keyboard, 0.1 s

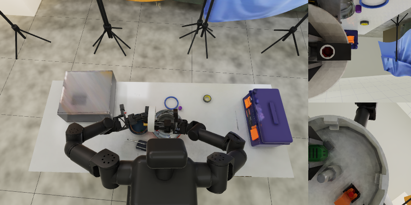R -12 1202 331, -100 2 6, 6 65 76, 28. L -59 1201 400, 96 -2 29, -2 -100 0, 34. Camera 1404, 0 92 38, 100 0 0

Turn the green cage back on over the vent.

R> k4 x28 L> x34
